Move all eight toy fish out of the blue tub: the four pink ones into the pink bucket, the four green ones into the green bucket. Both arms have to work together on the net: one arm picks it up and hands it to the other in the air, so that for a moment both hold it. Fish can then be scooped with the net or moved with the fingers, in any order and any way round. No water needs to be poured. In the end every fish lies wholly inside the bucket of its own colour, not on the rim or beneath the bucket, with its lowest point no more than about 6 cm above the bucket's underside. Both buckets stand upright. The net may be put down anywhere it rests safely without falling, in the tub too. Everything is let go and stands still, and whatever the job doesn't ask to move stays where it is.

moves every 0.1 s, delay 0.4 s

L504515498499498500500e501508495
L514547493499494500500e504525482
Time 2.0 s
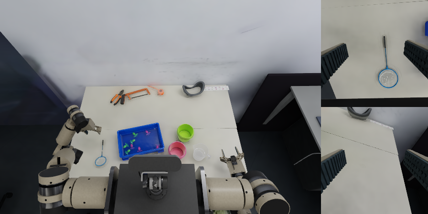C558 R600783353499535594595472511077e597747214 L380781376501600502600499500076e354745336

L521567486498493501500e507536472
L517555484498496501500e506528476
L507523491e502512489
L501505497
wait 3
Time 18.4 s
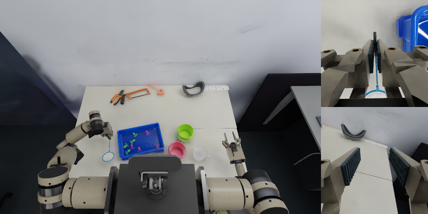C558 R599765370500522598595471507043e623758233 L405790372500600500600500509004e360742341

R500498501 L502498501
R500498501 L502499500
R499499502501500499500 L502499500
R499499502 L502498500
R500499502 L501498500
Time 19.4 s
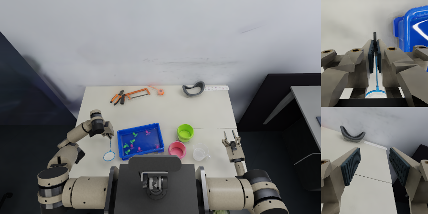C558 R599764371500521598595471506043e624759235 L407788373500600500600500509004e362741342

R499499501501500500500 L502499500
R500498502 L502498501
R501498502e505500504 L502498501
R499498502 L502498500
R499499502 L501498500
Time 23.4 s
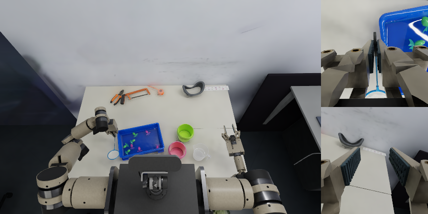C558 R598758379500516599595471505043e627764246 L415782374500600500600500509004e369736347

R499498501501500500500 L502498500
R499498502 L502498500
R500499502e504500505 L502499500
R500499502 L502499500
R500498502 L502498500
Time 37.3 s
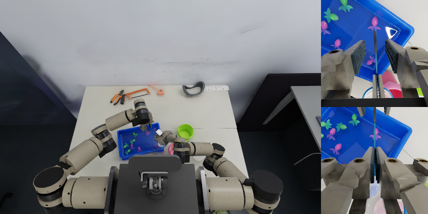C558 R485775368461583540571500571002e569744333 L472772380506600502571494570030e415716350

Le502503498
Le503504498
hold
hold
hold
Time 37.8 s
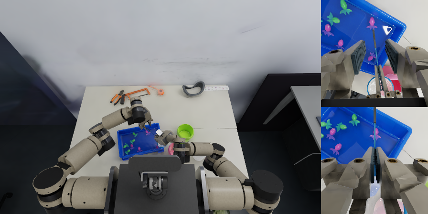C558 R485775368461583540571500570002e569744333 L472765380510599504575490565030e413714351

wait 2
R508501508500503500499e506501501
R529506529499509501499e520504505
R557511554497517502499e537507508
R583513570497525502499e551507509
R605511575499529502499e560505506
R621507572500530502499e566504501
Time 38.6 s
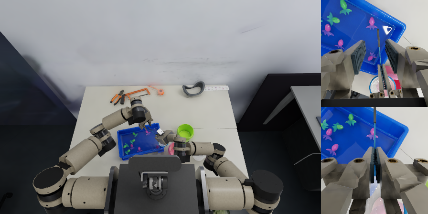C558 R488776372462583541574500568002e573745334 L472765380510599504575490565030e414715351

R625502561501530502499e564501496
R618497547502527502499e557498493
R595494531503521501499e544497491
R556495515502512500500e525498494
R522498505501504500500e510499497
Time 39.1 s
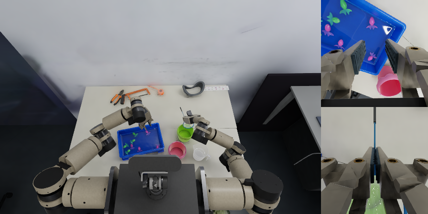C558 R541781409482583553597505525002e600747337 L472765380510599504575490565030e414715351

R503500501
hold
hold
hold
L501504499500502500500e500505499
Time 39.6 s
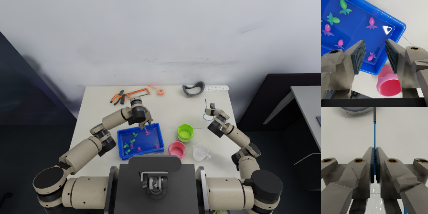C558 R575779420496581559600506499002e617747334 L472765380510599504575490565030e414716350

L504516495501508500500e500517496
L507530488503516499500e500532492
L511538481503522498500e500543487
L514542474503526497500e502549481
L517541468504527495500e501551476
L517536466504525494500e501546473
L515528468503521495500e502539473
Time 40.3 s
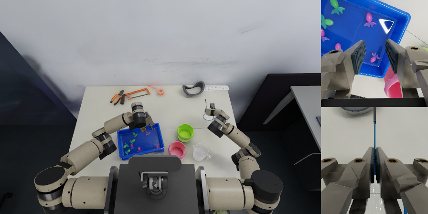C558 R575779420496581559600506499002e617747334 L474774377512599505586487550030e414725348

L513519473502516495500e502529477
L508511482501509497500e501517486
L502505493e500506495
L500501499
hold
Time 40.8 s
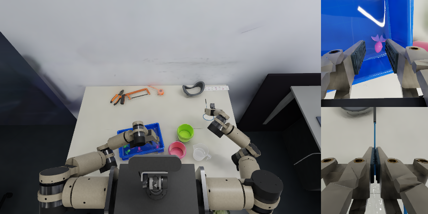C558 R575779420496581559600506499002e617747334 L483792361524597505597476505030e415748336

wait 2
R500506500 L501502500500501500500
R500512500 L501504501499502500500
R501514499 L500505501499503500500
R501514499 L500504501
R501511500 L500503500500502500500
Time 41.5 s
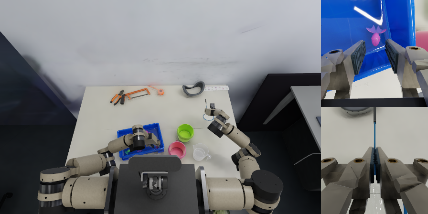C558 R575779420496581559600506499002e617747334 L484794358525597504597475500030e415751332

R500511500 L501504500499503500500
R500513500e495508494 L501504501499503500500
R501514499e496509494 L500504501
R500514499 L500504501500502500500
R500511500 L501504500499503500500
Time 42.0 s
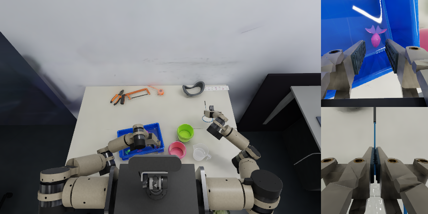C558 R575786420496581559600506500002e618750331 L484796358526597502597474495030e414751333

R500511499 L501504500499503500500
R500512499 L501504500
R501514500499501501499 L501504500500502500500
R501514500 L500504500499503500500
R500510499 L500503501499503500500
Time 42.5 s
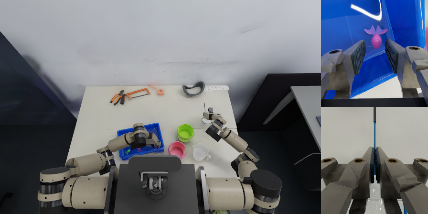C558 R575792420496581559600506500002e617753328 L485798359526597499596474491030e414751333

R500511499 L501503501
R500513500 L501504500
R500514500 L501505499e503504495
R500514500 L501505500e503504495
R500511499 L501503499
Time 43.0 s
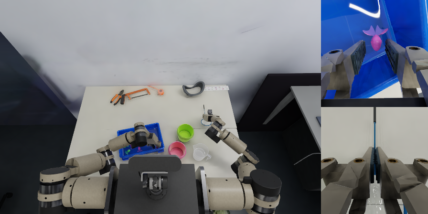C558 R575799420495581558600506499002e617755326 L485800359526597497596474487030e413750334

R500505499500500500515 L500501500500500500477
R500501500500500500515 L500500500500500500477
R500500500500500500512 L500500500500500500485
L500500500500500500495
L500500500500500500495
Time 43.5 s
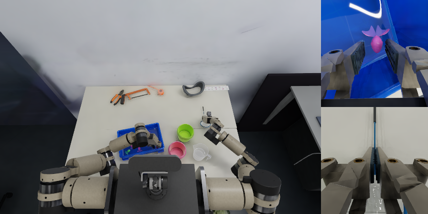C558 R575806420495581558600506499003e616757324 L486802359526597497596474486026e414752332

L500500500500500500495
hold
R499493500 L498494501
R498486499 L495487501
R490474495500500500516 L486475505
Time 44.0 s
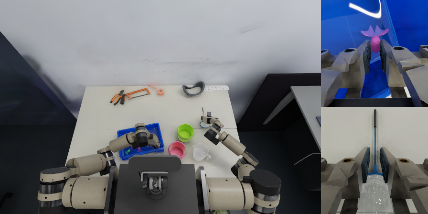C558 R575806420495581558600506499015e616757324 L486802359526597497596474486012e414751333

R482464491500500500516 L477465509
R475464488499498503511 L472465513
R471466486498497506500 L470467514
R470468485497497506500 L469469515
R469469484497497506500 L468470516e476482519
R468470484498497507500 L466471516e471480521
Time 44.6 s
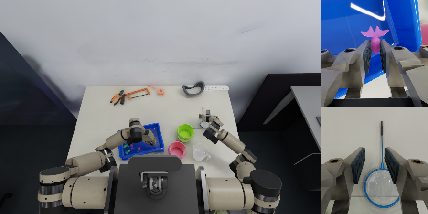C558 R571796417496581558600506499029e614755327 L479792360526597497596474486012e412749336

R468472483497496507500 L464472517
R467473483497496506500 L465472517
R466473483497497506500e474494509 L466473517
R481484490499498504500e482498504 L481485510e482485509
R494495498 L496496503e489493505
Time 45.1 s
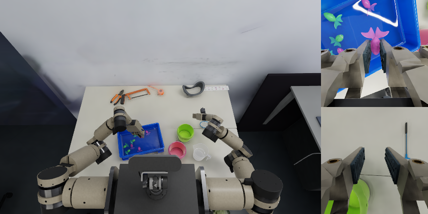C558 R553777407482583552598518505031e607750334 L460774369526597496596474486012e401740345

hold
hold
hold
R491501498499499500500e496498501
R467505493499496501500e487496503
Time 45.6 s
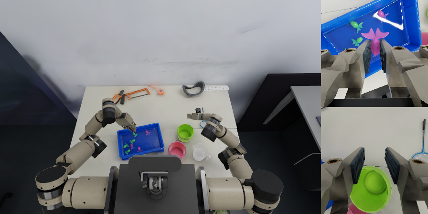C558 R543769402474583549596525508031e599748337 L450765374526597497596474486012e393733350

R438510484499492502500e478494504
R417515472498489502500e469491505
R405519461497487503500e461488504
R404523451496487502500e458487501
R408526443496488501500e455485498
R418527439497489501500e457485495
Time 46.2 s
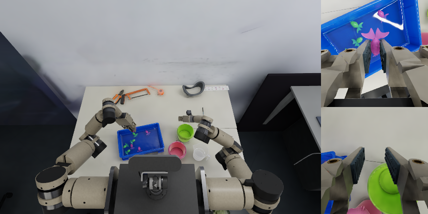C558 R522772397468583545595528516031e592745338 L450765374526597497596474486012e393733350

R435526444498491501500e462486493
R450523453498493500500e468488492
R465518464499495500500e474490492
R482510480e486495495
R494504493e494498498
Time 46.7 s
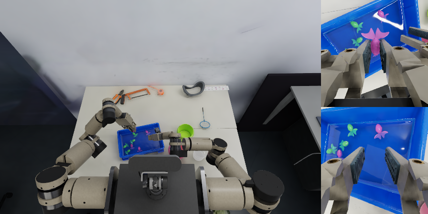C558 R474785368456584531588533535031e570738338 L450765374526597497596474486012e393733350

R499501499
hold
hold
hold
R497505501498501500500
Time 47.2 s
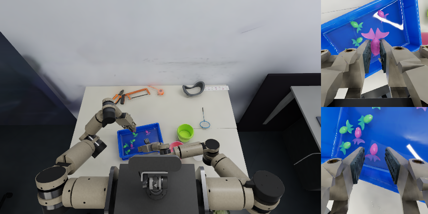C558 R461792355454585527585534540031e560735335 L450765374526597497596474486012e393733350

R494511502497503500500
R495510502498503501500e494512489
R495510502499503501500e495514488
R494512502498503501500
R495510502498502501500
R495510502
R494511503
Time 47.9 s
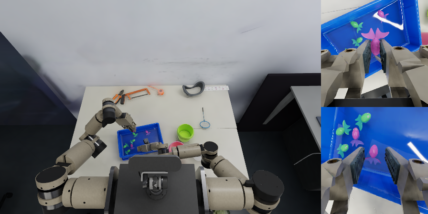C558 R459796356454585526587536535031e559737332 L450765374526597497596474486012e393733350

R495509503
R497504501500500500477
R499501500500500500477e498503496
R500500499500500500485
hold
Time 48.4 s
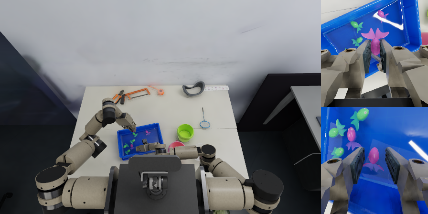C558 R456801358454585526587537532031e556739329 L450765374526597497596474486012e393733350

hold
hold
R503494499
R506488497
R513472496497503499490
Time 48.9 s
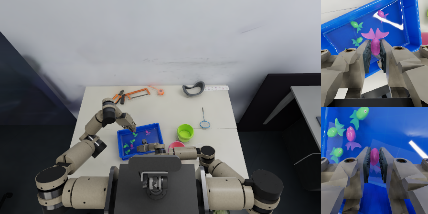C558 R455802358454585526587537532013e555740328 L450765374526597497596474486012e393733350

R519457494494505499490
R519452496494506500490
R519452498494506500490
R510472499497503500490e498494502
R501493501e496503496
hold
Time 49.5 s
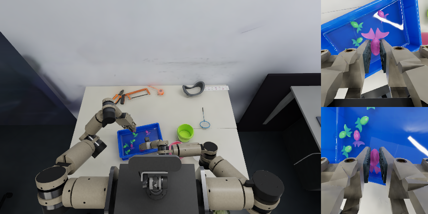C558 R462788356457587523589538525012e558736332 L450765374526597497596474486012e393733350

hold
hold
R506500499498500500490e503502501
R524501497493502499490e515507505
R546501495488503498490e529513509
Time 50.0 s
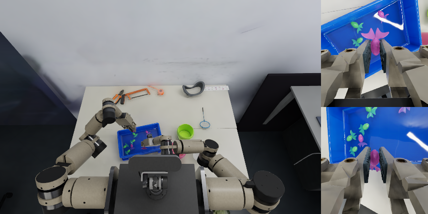C558 R466778355458588521590539520012e559734335 L450765374526597497596474486012e393733350

R562498494486504499490e540518509
R574496494487504499490e548522507
R576494495489503499490e549520503
R574494496492503499504e546518500
R559496497496502499500e537514497
R537498498498501499490e523508497
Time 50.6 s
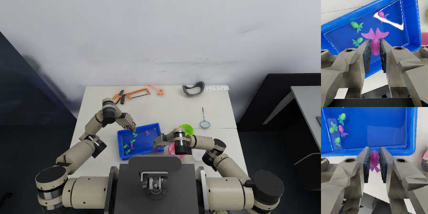C558 R488778352461592507592539509012e572740338 L450765374526597497596474486012e393733350

R514499500e509503499
R502500500500501500504
hold
R500500500500500500490
hold
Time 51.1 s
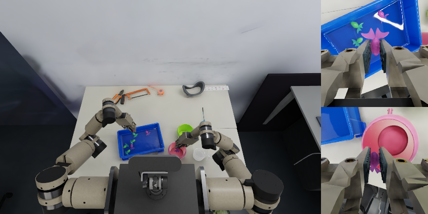C558 R518776350463593498593537502012e590747338 L450765374526597497596474486012e393733350

R500500500500500500504 L506509498500498502490e506504498
L523530491498495505490e520512492
R500500500500500500490 L541550481497492508490e534519485
L549555476500492509490e541521480
R500500500500500500504 L545546476503495507490e538517479
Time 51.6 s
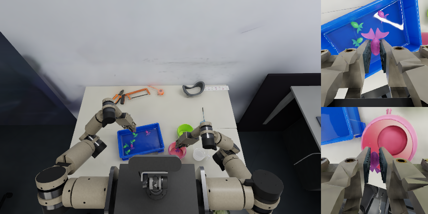C558 R518776350463593499593538501012e591747338 L450766374525597497596475487012e394734349

L529527483503497504490e524510486
L512510493e510503494
R500500500500500500490 L502501499
hold
R500500500500500500504
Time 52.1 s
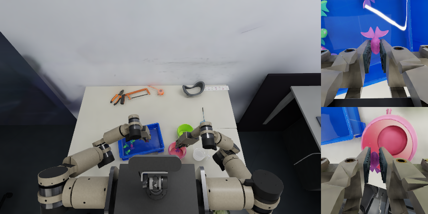C558 R518776350463593499593538501012e591747338 L470789365513599501599487499012e410742342

hold
R500506500500500497500 L501502500
R501513500500500494490 L501504500
R501514499501500493490 L500505499
R500513499501500492504e484502496 L500505499
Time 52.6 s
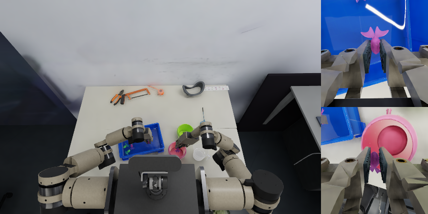C558 R518776350463593499593538501012e590747338 L472791364512599501599488500012e412743340

R500510500500500494500e485503495 L500504500
R499510499500500495500 L500504500
R500513500500500493490 L501504500
R501514500500500492490 L501504500
R501513499500500493504 L500505500e504505495
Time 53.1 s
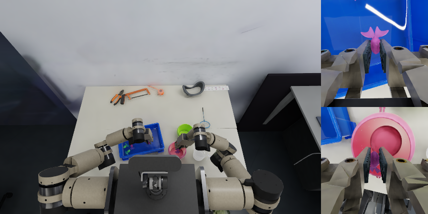C558 R519782350474596500596526501012e585747337 L473793364512599502599488500012e412744340

R500510499500500495500 L500504500e504505494
R500510500501500494500 L501504499
R500512500501500493490 L501504500499501500490
R500513500500500493490 L500504500
R501514500500500493504 L500504500
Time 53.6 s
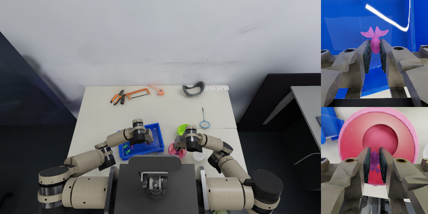C558 R519789350486599499599514501012e580746336 L473795364512599502599488500012e412745339

R500510500500500494500e489501495 L500504500
R500510500e494504495 L500504500
R499512499500500500490 L501505500
R500514500 L501505499e503505495
R501514500500500500504 L500504499e503506494
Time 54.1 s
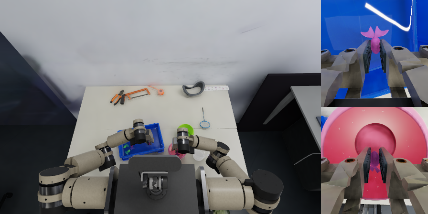C558 R519795350497600500600503501012e576745336 L473797364512599501599488499012e412746338

R501510500 L501503499
R500504500500500500514 L500502500500500500517
R500500500500500500509 L500501500500500500517
R500500500500500500505 L500500500500500500514
hold
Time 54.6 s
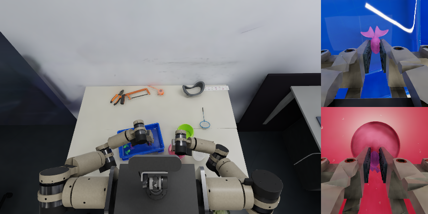C558 R519802350499600500600501501012e575748333 L473799364512599501599488499012e413748336

hold
hold
hold
R500493500 L499493500
R500486500 L498486500
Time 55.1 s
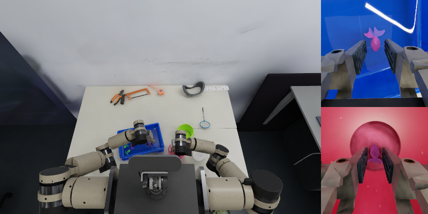C558 R519802350499600500600501501021e575748333 L473799364512599501599488499028e413748336

R495469501502501506510 L496479499498506503500
R491455503504501513510 L494475499497511506500
R486453505505502515508 L493473500497512506500
R482453506505502514500 L491472498497513506500
R476456506505501514500 L488472498497513506500
R473458507505502515500 L485473497497513506500e500470514
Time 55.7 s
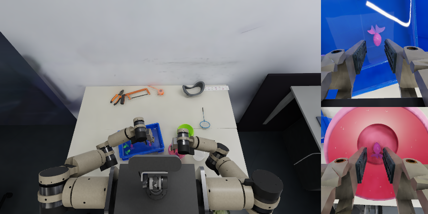C558 R518795350496600501600504501023e575746334 L472794363510600498599490495028e414744338

R485476504503501508500 L491485499498507504500e497481510
R497494501 L497496502
hold
hold
hold
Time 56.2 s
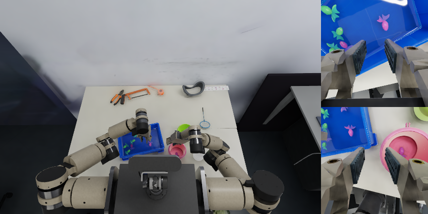C558 R507769353468594512595532500031e575742338 L466779362496600491595501470028e418729345

L493505499499502501500e497504500
L474518495495508506500e490512500
L455531489491515510500e484519499
L447534485488518511500e480523498
L451529484488516510500e482520497
L467518489492510506500e487514497
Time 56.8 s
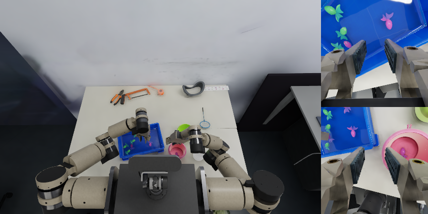C558 R507769354467594512594533500031e575741338 L462781362492599489594504466028e417730345

L488507496497503502500e495506499
L498502499
hold
hold
hold
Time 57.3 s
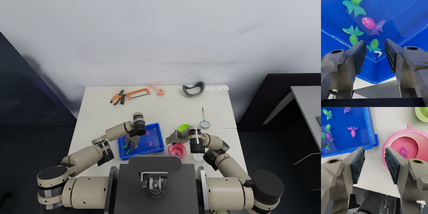C558 R507769354467594512594533500031e575741338 L440794355473594477581509442028e409738344

R495503500e499500499
R482509500499499500500e494498499
R469517502498497500500e489496498
R461523505499496500500e485495497
R459527508500497500500e482494496
R461529512502497500500e482493495
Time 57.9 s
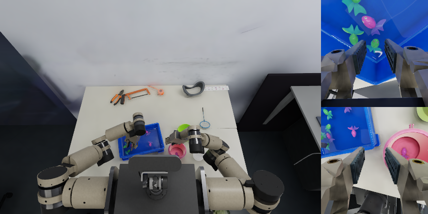C558 R504770354467594511594533500031e574741338 L440794355473593477581509443028e409739344

R468527514504498499500e484494495
R478521513504499499500e487495496
R487512509e493497498
R496504504e497499499
hold
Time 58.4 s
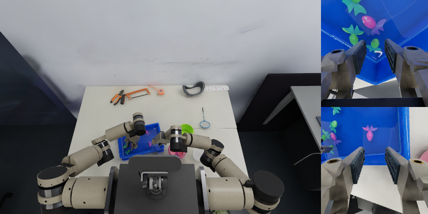C558 R483783358466594510594533506031e566738336 L440794355473593477581509443028e409739344

hold
hold
hold
R498506500 L499503499499502500500
R496512501500501500500 L498506499499504499500
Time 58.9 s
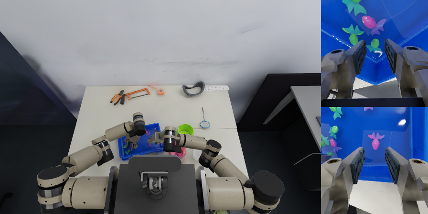C558 R479788361467593512594533507031e562736335 L440794355473593477581509443028e409739344

R497513502 L497507499499504499500
R498510501499501500500 L498505499499503499500
R497510501 L498505498499503499500
R496512501500501500500 L497507498499504499500
R496513501500502500500 L497508498499504499500
R497510501 L498506499499503499500
R497509501 L499505499
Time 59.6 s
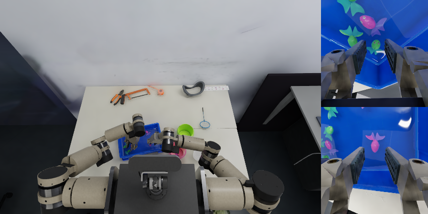C558 R477793362467593512594533506031e561738334 L439797355473593477578507438028e407740344

R496512502 L498507498
R496513501 L498508498
R497509501 L498505499
R499504500500500500477 L499502499500501500479e503505496
R500501500500500500477 L500500500500501500479e504504496
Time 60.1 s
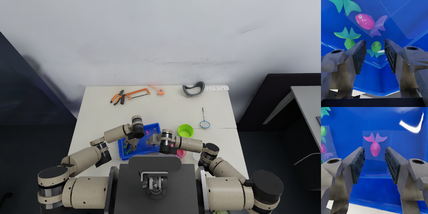C558 R475799363467593513594533504031e560740332 L438800354473594477575505434028e405742343

R500500500499500500485e502497504 L501500499499500500487
Re502497504 L500500500500500500493
L500500500500500500493
L500500500500500500494
R502494499 L504493502
